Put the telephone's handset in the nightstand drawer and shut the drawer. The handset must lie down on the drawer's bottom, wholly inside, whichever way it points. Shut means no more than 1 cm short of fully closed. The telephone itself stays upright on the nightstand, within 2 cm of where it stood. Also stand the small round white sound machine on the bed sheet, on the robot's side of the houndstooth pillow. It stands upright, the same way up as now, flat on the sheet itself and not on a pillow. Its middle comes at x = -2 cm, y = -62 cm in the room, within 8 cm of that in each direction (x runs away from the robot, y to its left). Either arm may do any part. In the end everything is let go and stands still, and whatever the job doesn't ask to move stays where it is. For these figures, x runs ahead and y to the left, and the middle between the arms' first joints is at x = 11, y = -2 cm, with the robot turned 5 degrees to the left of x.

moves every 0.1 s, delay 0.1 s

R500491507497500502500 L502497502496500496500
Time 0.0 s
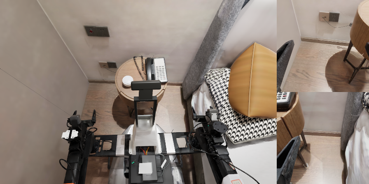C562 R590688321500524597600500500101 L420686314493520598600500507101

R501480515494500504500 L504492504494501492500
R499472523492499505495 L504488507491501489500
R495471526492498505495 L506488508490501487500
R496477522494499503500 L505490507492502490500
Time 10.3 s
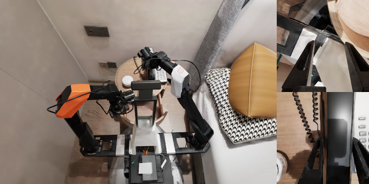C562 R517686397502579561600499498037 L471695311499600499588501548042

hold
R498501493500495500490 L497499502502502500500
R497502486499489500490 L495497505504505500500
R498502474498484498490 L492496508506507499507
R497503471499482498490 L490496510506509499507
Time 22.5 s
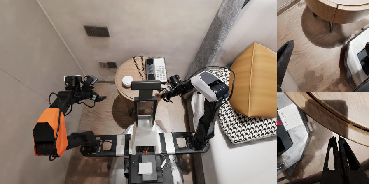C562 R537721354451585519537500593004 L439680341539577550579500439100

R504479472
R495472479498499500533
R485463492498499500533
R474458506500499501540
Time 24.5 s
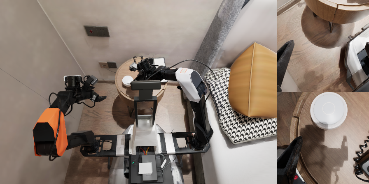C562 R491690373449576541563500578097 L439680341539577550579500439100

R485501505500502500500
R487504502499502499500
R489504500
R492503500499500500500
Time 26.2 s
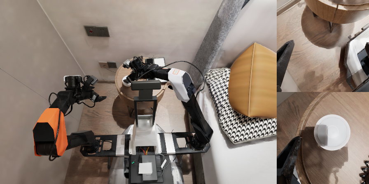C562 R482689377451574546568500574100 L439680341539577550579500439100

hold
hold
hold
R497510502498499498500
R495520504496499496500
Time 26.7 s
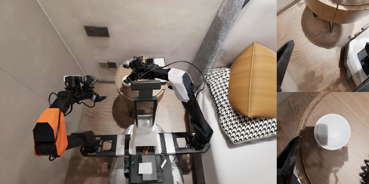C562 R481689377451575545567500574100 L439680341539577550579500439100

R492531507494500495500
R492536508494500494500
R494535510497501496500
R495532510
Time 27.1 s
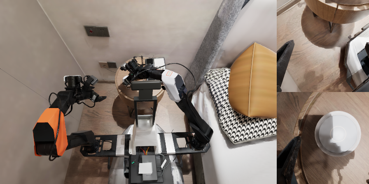C562 R478702378456581539567500574100 L439680341539577550579500439100

R498525507
R501519504
R502510502
R502504502
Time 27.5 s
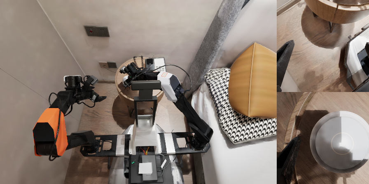C562 R477710379457582539567500574100 L439680341539577550579500439100

R502500503500500501460
R502500503500500501460
R503500504500500500460
R502500503500500500460
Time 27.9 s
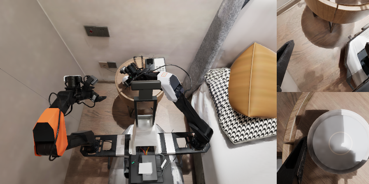C562 R477709379456581538567501574078 L439680341539577550579500439100

R501499503501500500460
R501499502501501500460
hold
hold
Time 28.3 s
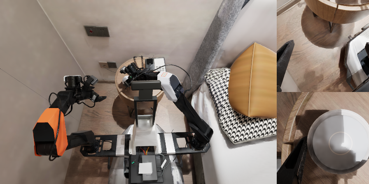C562 R477709379456581539567501574078 L439680341539577550579500439100

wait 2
R501491500
R502483499
R502471498
R501462497
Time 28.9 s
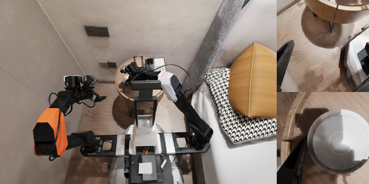C562 R479706379458583538567500574078 L439680341539577550579500439100

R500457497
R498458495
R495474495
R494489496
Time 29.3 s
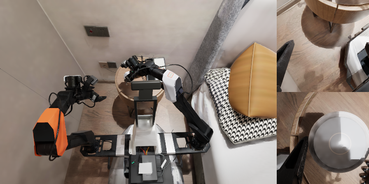C562 R480690380456580541568500573062 L439680341539577550579500439100

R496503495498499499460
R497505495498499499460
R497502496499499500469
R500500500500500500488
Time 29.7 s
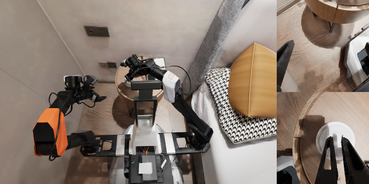C562 R480691379456580540568500573000 L439680341539577550579500439100

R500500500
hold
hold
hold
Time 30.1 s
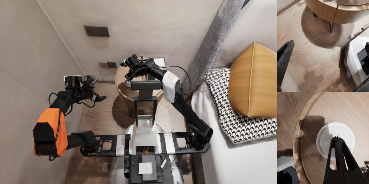C562 R480691379456580540568500573000 L439680341539577550579500439100

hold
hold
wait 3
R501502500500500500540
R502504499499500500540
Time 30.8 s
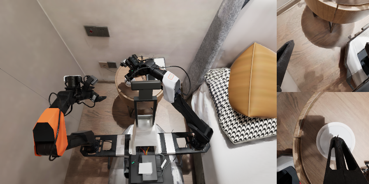C562 R480692379457581540568500573011 L439680341539577550579500439100

R503506498499500499540
R504505498499500499540
R505505498499499500540
R505507499499500500540
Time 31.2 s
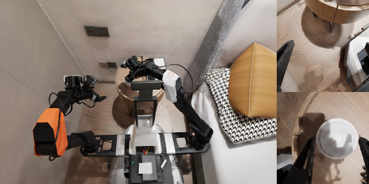C562 R480695378457582539567500574075 L439680341539577550579500439100

R506507500499500499525
R506506500499500499510
R505507500
R506506500499500499500
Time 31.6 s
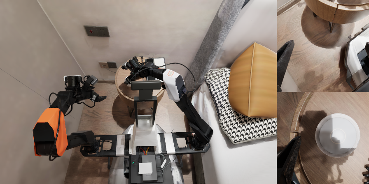C562 R482698377458583537568501574100 L439680341539577550579500439100

R503513502
R500519504
R500516503
R501515502
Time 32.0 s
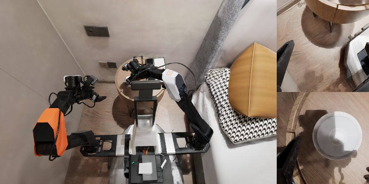C562 R482702378459583537568501574100 L439680341539577550579500439100

R500513503
R500513503
R500512503
R501508502
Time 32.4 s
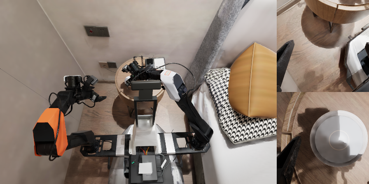C562 R481707378459583537568501574100 L439680341539577550579500439100

R501507501
R501507502
R501508502
R502509502
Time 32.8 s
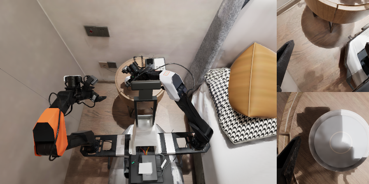C562 R481709378459583537568501574100 L439680341539577550579500439100

R502507501
R502504501
R501501501
hold
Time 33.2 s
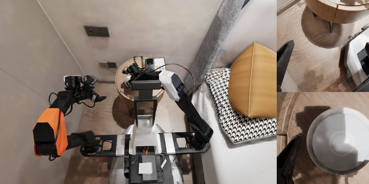C562 R481711378459583537568501574100 L439680341539577550579500439100

R501501501
hold
hold
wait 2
R499500502500500500460
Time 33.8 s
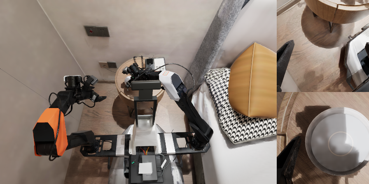C562 R481711378459583537568501574100 L439680341539577550579500439100

R498500502500500500460
R499500502500500500460
R500500501500500500460
R500500501500500500460
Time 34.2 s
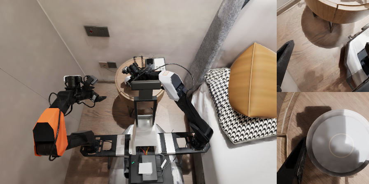C562 R481711379458583537567501574078 L439680341539577550579500439100

R500501501500500500460
R500494501
R501487500
R501474499
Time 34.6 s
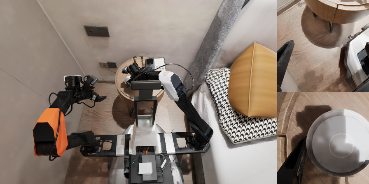C562 R482711378460584535567501574078 L439680341539577550579500439100

R501463499
R501454498502500502490
R501451495
R498467496502500503490
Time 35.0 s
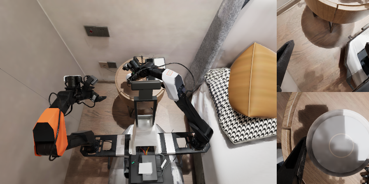C562 R484697378461585535567500574078 L439680341539577550579500439100

R496485499502500503490
R497497498
R497497498
R497496498
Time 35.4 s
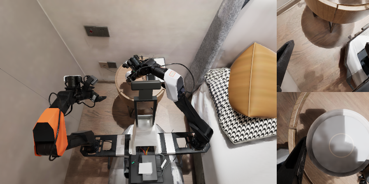C562 R484694378460584536567500574078 L439680341539577550579500439100

R498495498
R498495499
R499496500
R499499500
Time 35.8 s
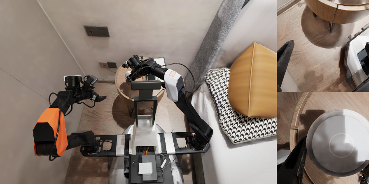C562 R483693378458583537567501574078 L439680341539577550579500439100

hold
hold
hold
hold
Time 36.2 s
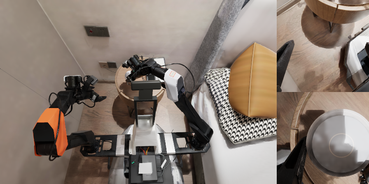C562 R483693377459583536567501574078 L439680341539577550579500439100

hold
R515499503500503500490
R529498507500506500490
R539495508500507499490
R541493511501508500490
R540495510500508500490
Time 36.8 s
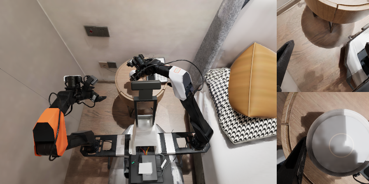C562 R494692380461583540572500569078 L439680341539577550579500439100

R538497509500507499490
R538497508500507500490
R540496506500507500490
R539495506500507500490
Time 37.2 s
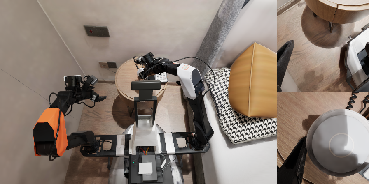C562 R508692383466584543578500562078 L439680341539577550579500439100

R538495505500508500490
R539496503500508500490
R538496501500507500490
R539496501500507500490
